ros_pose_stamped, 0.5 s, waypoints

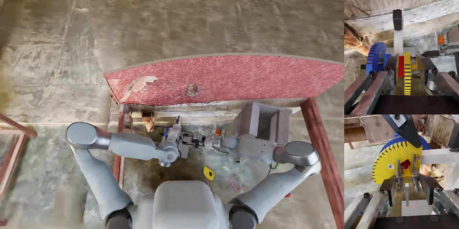R 408 -26 389, 24 89 -37, 96 -26 0, 40. L 424 -6 446, 56 -17 -81, -27 -96 2, 29. Camera 53 30 1549, 40 -1 -91, -1 -100 0
right_pose: {position: {x: 0.4078, y: -0.0258, z: 0.3888}, orientation: {x: -0.660, y: -0.502, z: -0.444, w: 0.340}}
right_gripper: {position: 0.0398}
left_pose: {position: {x: 0.4238, y: -0.0056, z: 0.4457}, orientation: {x: 0.943, y: -0.125, z: 0.305, w: 0.051}}
left_gripper: {position: 0.0285}

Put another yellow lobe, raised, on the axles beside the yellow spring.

right_pose: {position: {x: 0.4084, y: -0.0260, z: 0.3891}, orientation: {x: -0.660, y: -0.503, z: -0.443, w: 0.340}}
right_gripper: {position: 0.0651}
left_pose: {position: {x: 0.4238, y: -0.0056, z: 0.4457}, orientation: {x: 0.942, y: -0.123, z: 0.308, w: 0.051}}
left_gripper: {position: 0.0290}
